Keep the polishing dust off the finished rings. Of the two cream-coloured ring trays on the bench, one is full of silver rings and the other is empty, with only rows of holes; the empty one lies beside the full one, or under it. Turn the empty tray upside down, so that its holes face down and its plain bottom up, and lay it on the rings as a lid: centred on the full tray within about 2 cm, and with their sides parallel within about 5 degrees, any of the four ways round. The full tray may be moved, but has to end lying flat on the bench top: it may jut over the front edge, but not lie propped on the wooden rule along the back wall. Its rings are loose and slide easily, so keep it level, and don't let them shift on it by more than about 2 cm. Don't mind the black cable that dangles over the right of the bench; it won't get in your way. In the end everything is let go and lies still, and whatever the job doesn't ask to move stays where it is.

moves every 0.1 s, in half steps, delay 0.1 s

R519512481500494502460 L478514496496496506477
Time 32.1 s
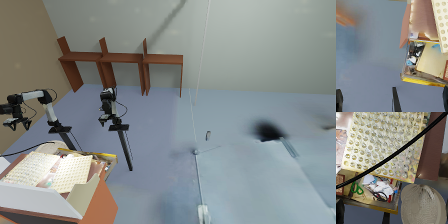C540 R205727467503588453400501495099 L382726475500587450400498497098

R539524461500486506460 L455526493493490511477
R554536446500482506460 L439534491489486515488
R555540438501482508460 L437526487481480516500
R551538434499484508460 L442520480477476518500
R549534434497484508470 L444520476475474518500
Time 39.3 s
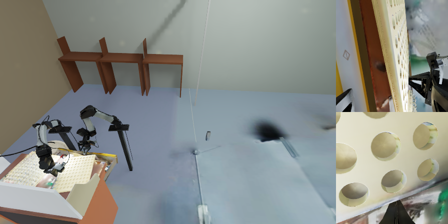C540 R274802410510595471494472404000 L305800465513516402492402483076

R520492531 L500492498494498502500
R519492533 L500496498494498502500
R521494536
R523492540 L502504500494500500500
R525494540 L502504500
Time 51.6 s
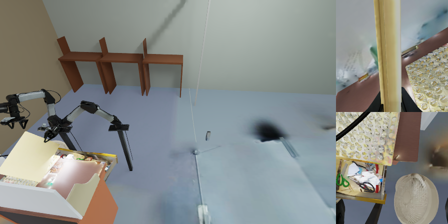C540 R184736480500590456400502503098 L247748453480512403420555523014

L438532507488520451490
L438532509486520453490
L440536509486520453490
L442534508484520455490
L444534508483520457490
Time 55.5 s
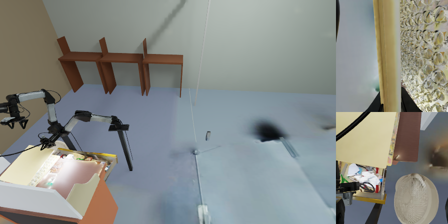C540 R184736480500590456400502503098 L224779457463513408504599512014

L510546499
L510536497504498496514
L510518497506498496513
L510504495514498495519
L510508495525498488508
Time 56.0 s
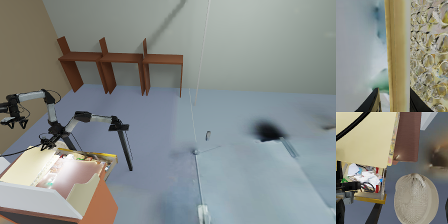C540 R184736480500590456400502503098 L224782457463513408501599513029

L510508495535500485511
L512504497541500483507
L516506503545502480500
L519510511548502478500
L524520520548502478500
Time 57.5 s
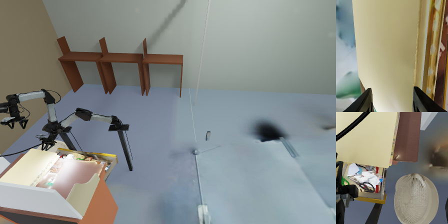C540 R184736480500590456400502503098 L223783462464546419504588548040

L529512518507500481500
L531524518508500479500
L533530517508500477500
L533530517508500477500
L531528516506500477500
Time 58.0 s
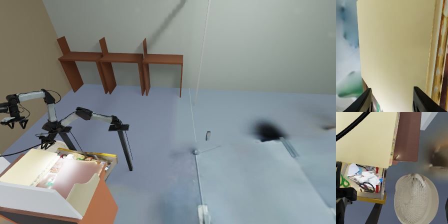C540 R184736480500590456400502503098 L224782462464546419503588548040

L525524512507500481500
L519520511505500484500
L515518507505500488500
L510516503503500490500
L506510502
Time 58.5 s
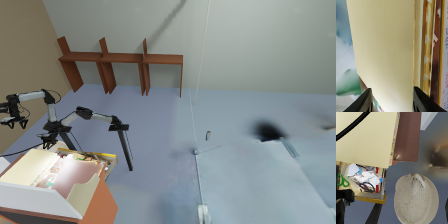C540 R184736480500590456400502503098 L227784464467550420510586550040

L502504500
hold
hold
hold
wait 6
L522474528505498510514
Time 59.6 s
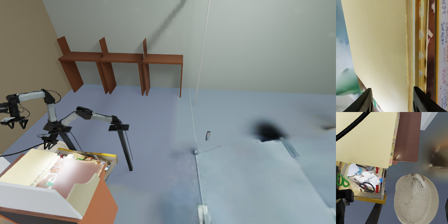C540 R184736480500590456400502503098 L227785464468551420511585551040

L549450556511498515514
L578426572518496523522
L582400570518496531515
L587400559521496534523
L596420551524496530516
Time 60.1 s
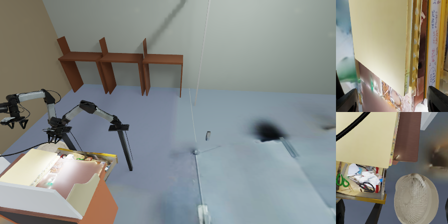C540 R184736480500590456400502503098 L242770475465554423501582557075

L600440546526496526523
L604450544528496524515
L571478533523498514508
L539504517516500505500
L512528505512500497500
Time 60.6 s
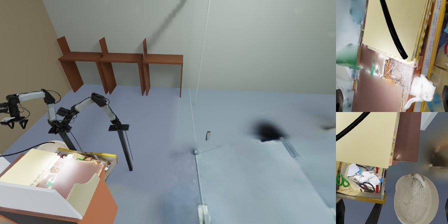C540 R184736480500590456400502503098 L258753483457553427485575564097

L508546505511502491500
L508544503509502491500
L506542504509502491500
L506536502507500491500
L502526500504500496500
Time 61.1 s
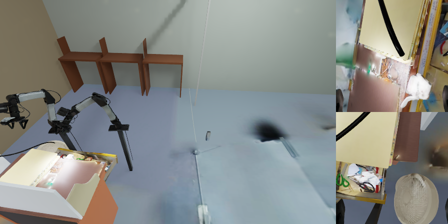C540 R184736480500590456400502503098 L259756483457557430487573567097

L500520500
L500512500
hold
L496494496
L498494496
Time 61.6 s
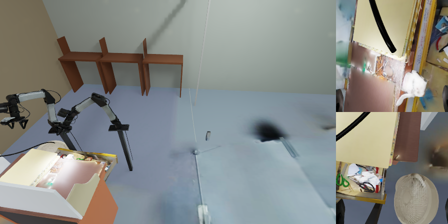C540 R184736480500590456400502503098 L260759484459559431489572568097

L496494498
L496494498
L498496498
L498496500
hold
hold
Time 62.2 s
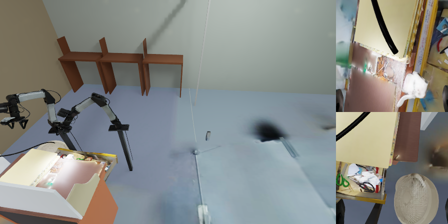C540 R184736480500590456400502503098 L259759483458558430488573568097

hold
hold
hold
hold
hold
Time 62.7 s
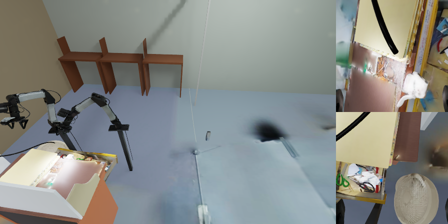C540 R184736480500590456400502503098 L259759483458558430488573568097

hold
hold
hold
hold
hold
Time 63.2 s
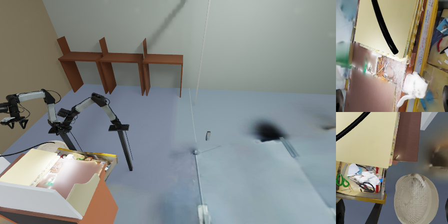C540 R184736480500590456400502503098 L259759483458558430488573568097

hold
hold
hold
hold
hold
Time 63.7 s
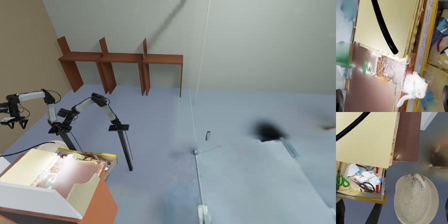C540 R184736480500590456400502503098 L259759483458558430488573568097

done
